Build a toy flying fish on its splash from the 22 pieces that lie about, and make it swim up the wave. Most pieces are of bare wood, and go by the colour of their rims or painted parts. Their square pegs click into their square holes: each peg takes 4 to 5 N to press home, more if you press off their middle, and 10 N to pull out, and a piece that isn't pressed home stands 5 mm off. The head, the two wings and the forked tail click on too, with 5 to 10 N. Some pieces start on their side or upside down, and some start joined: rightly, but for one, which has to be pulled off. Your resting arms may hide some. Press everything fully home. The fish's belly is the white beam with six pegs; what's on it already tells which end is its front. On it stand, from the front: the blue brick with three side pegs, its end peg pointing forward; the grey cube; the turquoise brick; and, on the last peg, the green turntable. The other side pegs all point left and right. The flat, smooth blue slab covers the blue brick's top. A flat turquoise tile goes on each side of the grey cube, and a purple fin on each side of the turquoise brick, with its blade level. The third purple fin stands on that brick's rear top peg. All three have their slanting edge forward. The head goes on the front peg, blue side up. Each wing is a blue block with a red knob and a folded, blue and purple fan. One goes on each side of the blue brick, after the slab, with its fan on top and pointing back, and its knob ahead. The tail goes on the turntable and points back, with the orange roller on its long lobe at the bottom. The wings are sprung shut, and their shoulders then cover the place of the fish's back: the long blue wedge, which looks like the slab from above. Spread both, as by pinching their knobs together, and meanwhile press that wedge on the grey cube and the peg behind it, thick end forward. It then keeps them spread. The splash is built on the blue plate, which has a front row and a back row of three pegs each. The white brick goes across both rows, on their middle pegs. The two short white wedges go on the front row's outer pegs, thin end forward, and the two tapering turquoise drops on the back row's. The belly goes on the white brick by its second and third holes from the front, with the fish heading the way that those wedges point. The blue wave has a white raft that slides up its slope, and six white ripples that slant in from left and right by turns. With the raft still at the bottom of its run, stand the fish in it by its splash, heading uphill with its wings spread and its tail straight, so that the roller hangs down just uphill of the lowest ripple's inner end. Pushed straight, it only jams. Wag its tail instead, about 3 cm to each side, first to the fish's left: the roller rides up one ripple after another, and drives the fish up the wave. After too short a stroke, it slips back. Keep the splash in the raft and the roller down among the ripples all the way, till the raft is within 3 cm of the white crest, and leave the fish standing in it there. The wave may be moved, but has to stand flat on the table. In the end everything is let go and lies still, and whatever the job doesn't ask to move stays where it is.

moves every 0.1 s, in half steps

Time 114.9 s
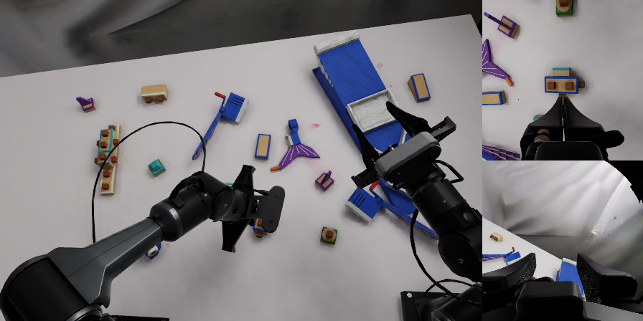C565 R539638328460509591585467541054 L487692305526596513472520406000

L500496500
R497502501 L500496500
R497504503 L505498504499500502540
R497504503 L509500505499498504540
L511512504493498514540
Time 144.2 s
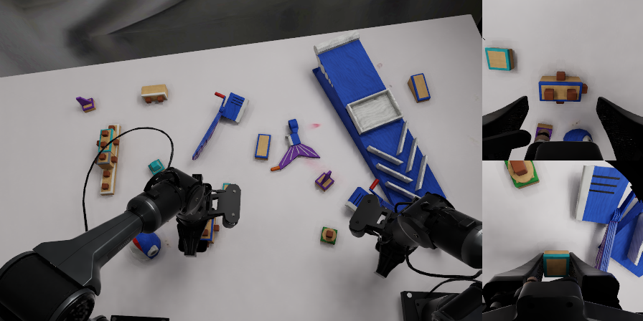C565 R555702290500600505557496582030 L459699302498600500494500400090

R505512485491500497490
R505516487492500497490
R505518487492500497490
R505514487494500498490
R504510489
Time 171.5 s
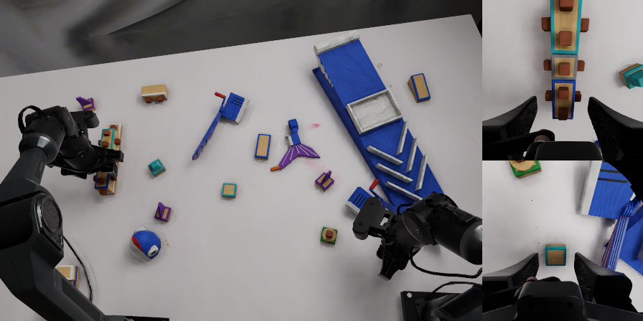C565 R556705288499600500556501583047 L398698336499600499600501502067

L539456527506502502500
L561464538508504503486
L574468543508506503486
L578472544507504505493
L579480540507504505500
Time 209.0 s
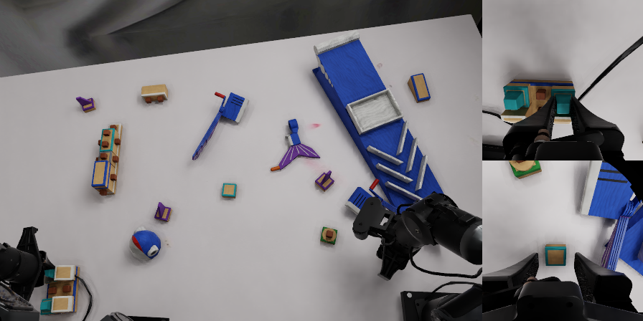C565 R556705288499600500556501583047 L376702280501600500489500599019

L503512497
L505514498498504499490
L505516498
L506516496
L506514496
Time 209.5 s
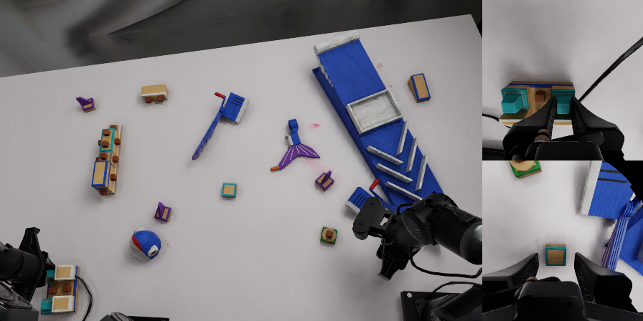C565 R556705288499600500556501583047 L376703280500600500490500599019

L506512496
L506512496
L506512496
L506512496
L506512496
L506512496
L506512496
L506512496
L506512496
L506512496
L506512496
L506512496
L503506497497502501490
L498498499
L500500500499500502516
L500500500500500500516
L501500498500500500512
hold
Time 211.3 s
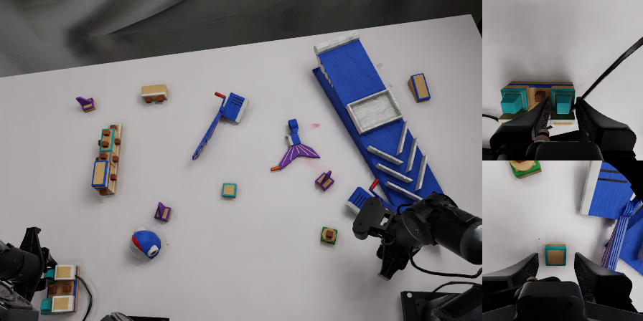C565 R556705288499600500556501583047 L376703280500600500490500600034

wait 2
L498486499
L498474499
L498464499
L496456501
L499452497505502510500
L505452493511504517500
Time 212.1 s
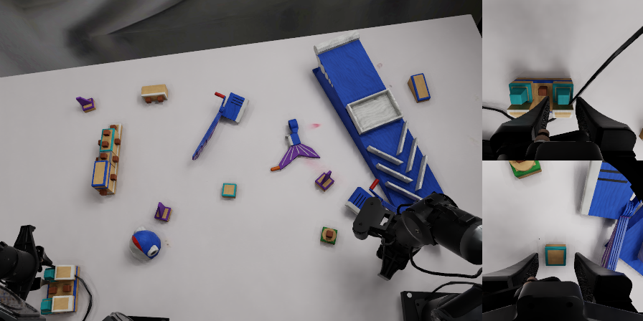C565 R556705288499600500556501583047 L376698280498600502490498600034

L510442489519506526540
L515438486524508534540
L514436490527510539536
L512436496530512542517
L513440505528516540506
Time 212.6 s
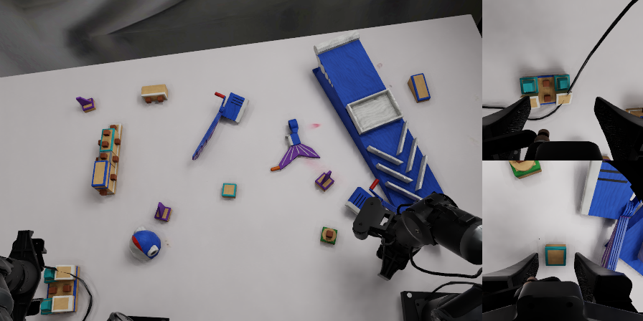C565 R556705288499600500556501583047 L380687277478596516497483599084

L515442512528518540500
L518448521527524539500
L521450531525528536500
L526456541522534533500
L531458549521538531500
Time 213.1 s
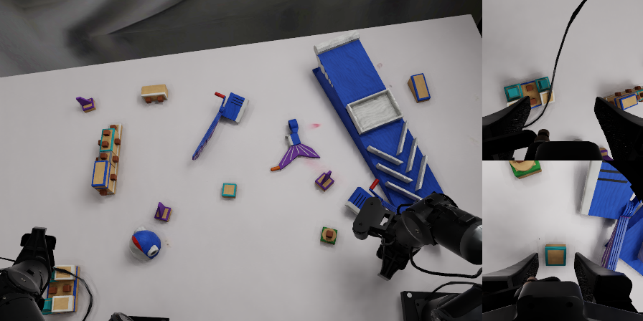C565 R556705288499600500556501583047 L385678282460583539523468592084

L536464555518540527500
L537466558519542526500
L527470562516540527500
L517470565515540529500
L507480577512538527500
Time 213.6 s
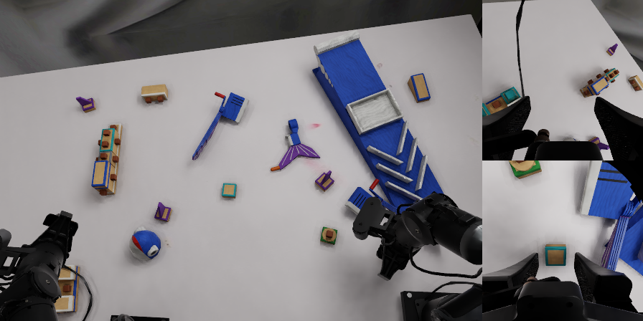C565 R556705288499600500556501583047 L391673294461571559554465577084

L500492585506538525500
L499502574502530518500
L510504574501530515500
L520502577501532515500
L522500571502530513500
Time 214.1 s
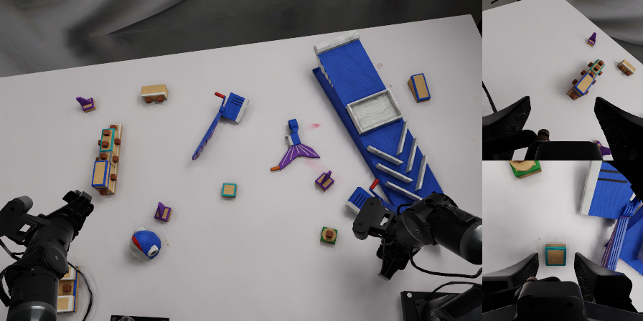C565 R556705288499600500556501583047 L394676308470569566574473562084

L525502573504530514500
L530504576504530514500
L533504575504530512500
L532504577504528512500
L533504581504528512500
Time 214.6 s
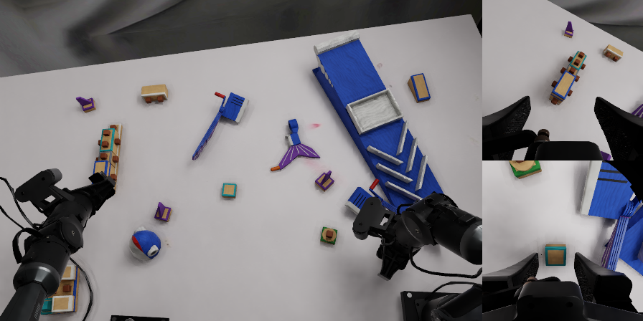C565 R556705288499600500556501583047 L401680321478568570586479547084

L535504587506528513500
L524500564506520508500
L524498566507518509500
L525500574507518509500
L529502586509522510500
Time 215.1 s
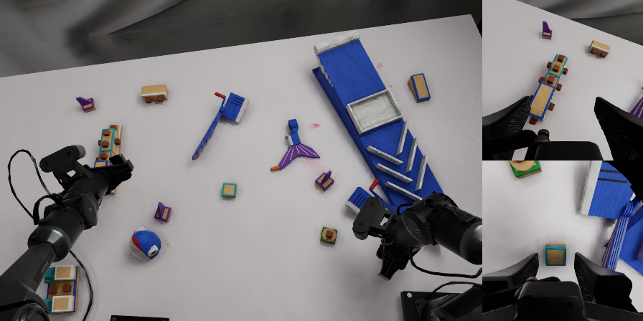C565 R556705288499600500556501583047 L407684334485567572593485533084

L521498567510516508500
L520498569510514508500
L523500578510514508500
L526502590512514508500
L518496570511510506500
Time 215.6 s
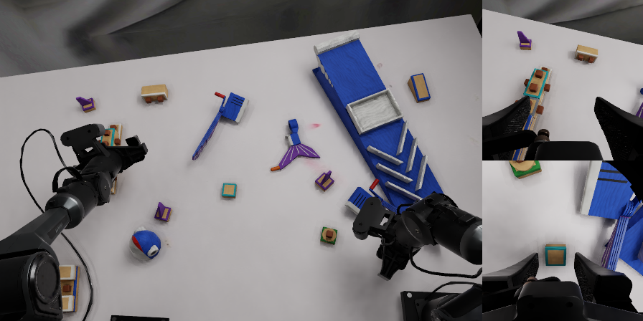C565 R556705288499600500556501583047 L412688350491564576597489521084

L516498569513510507500
L518504576512510508500
L522508588514512509500
L517500567512510508500
L512504568513508507500
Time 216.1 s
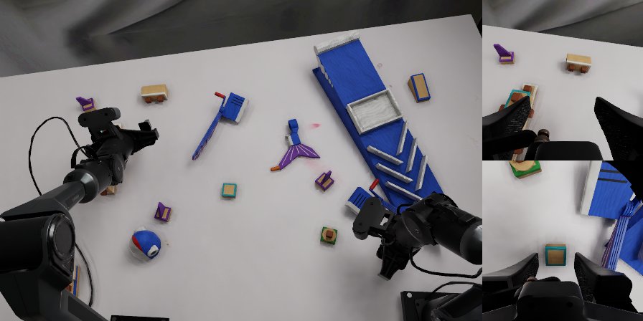C565 R556705288499600500556501583047 L416692363493560580599493514084

L514508575513508507500
L516514586514508509500
L514506564513506507500
L512508562513506507500
L510512561511504506500
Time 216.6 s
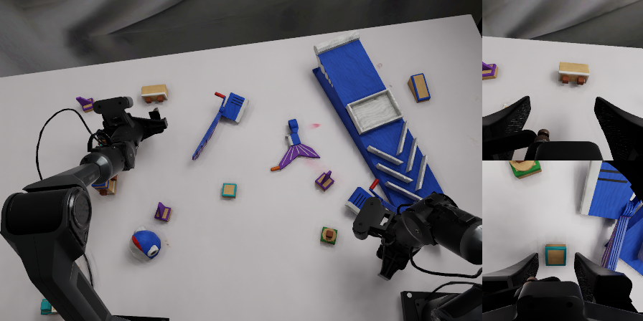C565 R556705288499600500556501583047 L418698375495556582600496509084

L510512563513504507500
L509510554511504506500
L507504547511504504500
L505494534509502503500
L505492529508502501500
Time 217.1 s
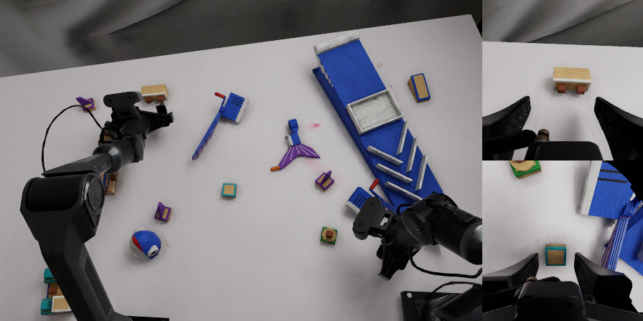C565 R556705288499600500556501583047 L420703383495554584600498507084

L505492527508502503500
L505492527508502503500
L503492527508502503500
L503492527508502501500
L503492527510502501500
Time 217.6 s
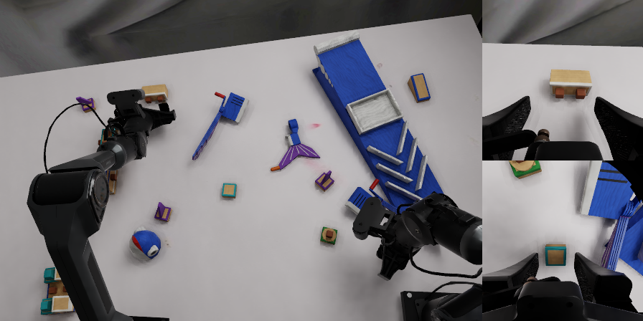C565 R556705288499600500556501583047 L420705387496553585600499506084

L503490522508502501500
L502486518508502503500
L504484514506500502500
L502482513506500500500
L502482511506500500500
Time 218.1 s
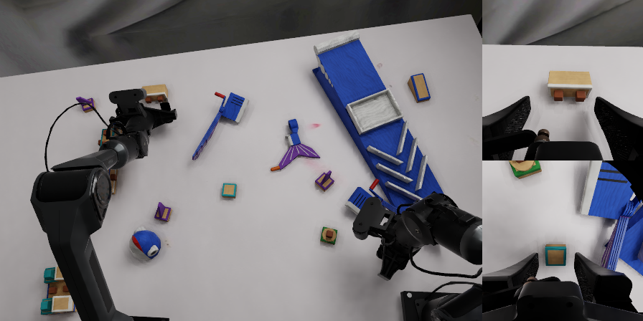C565 R556705288499600500556501583047 L421706388496552585600500505084

L500484511
L500484511
L500484511
L500482511506500500500
L500482511506500500500
L500482511506500500500
L500482511506500500500
L500482511506500500500
L501484509
L502490505
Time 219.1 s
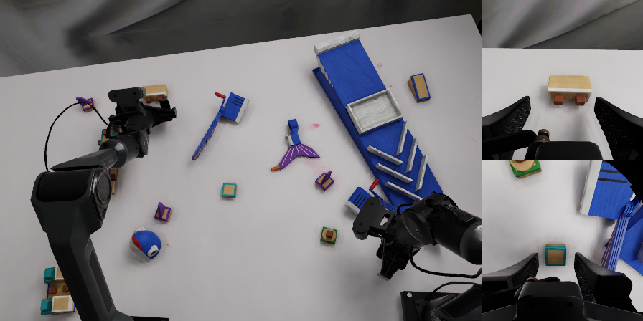C565 R556705288499600500556501583047 L421705389496550586600500505084

L501494503
L501494503
L499494502
L499496502
L499496502
L499496502
L499496502
L500496500
hold
L508502507500502500500
L518504515
L517510523
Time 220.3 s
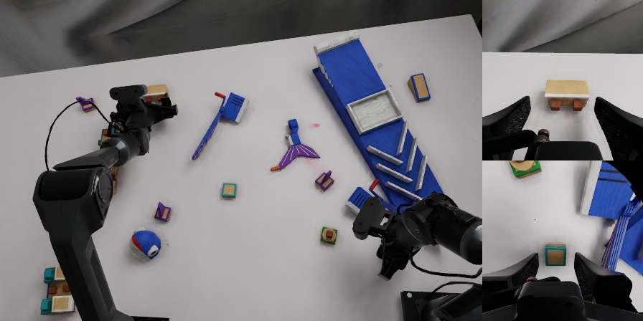C565 R556705288499600500556501583047 L422704391496548587600500504084

L510518525
L503518516
L498518512
L499516510
L498516512
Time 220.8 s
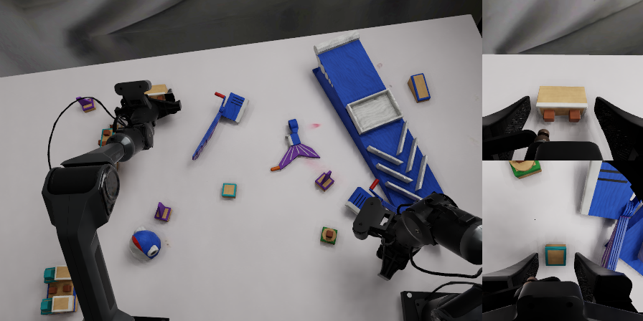C565 R556705288499600500556501583047 L423706395497548588600500504084

L498514506
L498514506
L497514508
L497514508
L498514506
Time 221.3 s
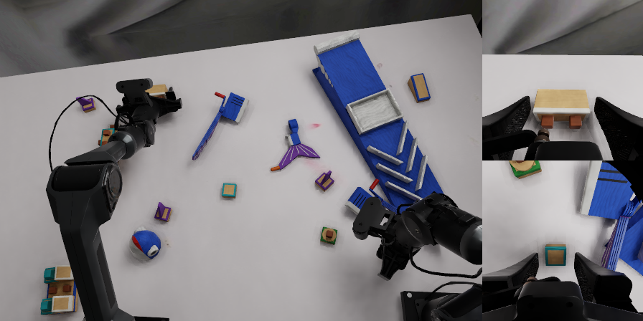C565 R556705288499600500556501583047 L423707398497548588600500504084

L497512503
L498510499
L497508497
L497506497
L497506497
L497506497
L497506497
L497506497
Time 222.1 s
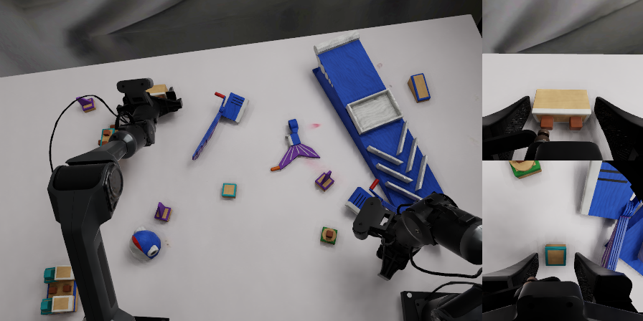C565 R556705288499600500556501583047 L423708398497549587600500504084

L499506497
L498504499
hold
hold
L498502499498502499460
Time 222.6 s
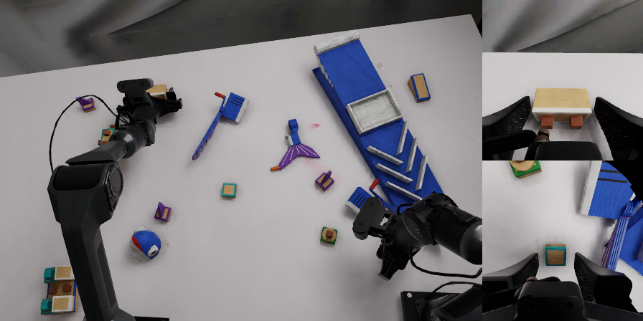C565 R556705288499600500556501583047 L423708398497550587600500504077

L498502499498502499460
L498502499500500500460
L498502499500500500460
L496502499500500500460
L496502499500500500460
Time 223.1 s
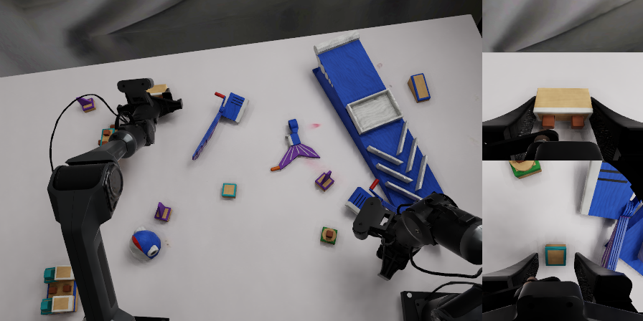C565 R556705288499600500556501583047 L423709398497550587600500503063

L496486499
L497472497
L497460497
L496446499
L490440481498494493490
L482442462496488488490
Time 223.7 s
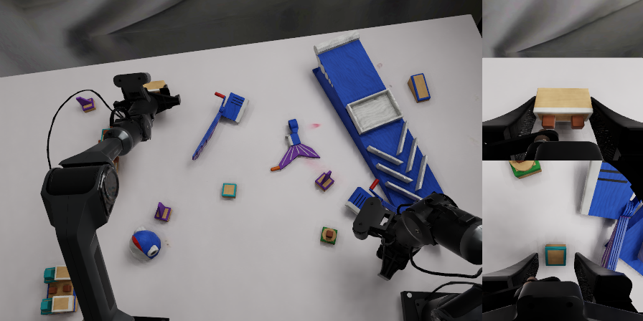C565 R556705288499600500556501583047 L423703397498551586600500503063

L476446441492482480490
L472452429490480475490
L470456430490480475490
L468458427488478473490
L470460424488478473490
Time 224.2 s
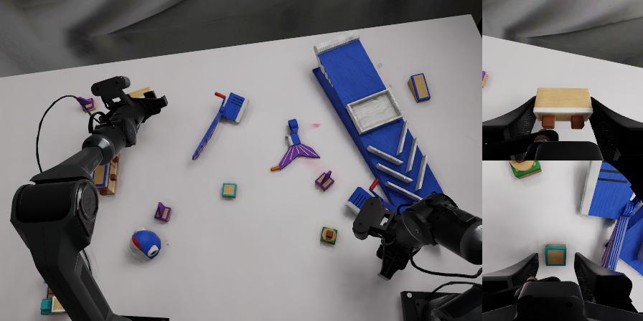C565 R556705288499600500556501583047 L419694383495559580597484518063

L475466432490480475490
L474470429490478475490
L474474423490476475490
L476478430491478478490
L474476429492476476490
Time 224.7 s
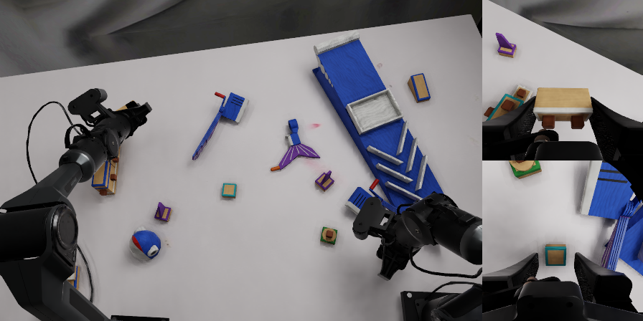C565 R556705288499600500556501583047 L414688368493567574589471534063

L471472426493474472490
L474476440495478477490
L473478438496476475490
L472478429495472473490
L478484441497478480490
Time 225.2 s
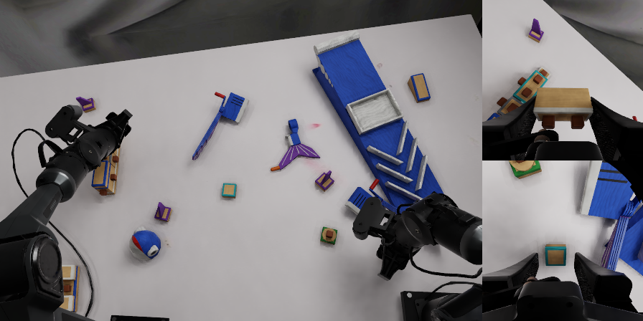C565 R556705288499600500556501583047 L409684355492571570575458551063

L477484439497476478490
L473482431497470473490
L472480422494464468490
L469482419495460466490
L468484421497460467490
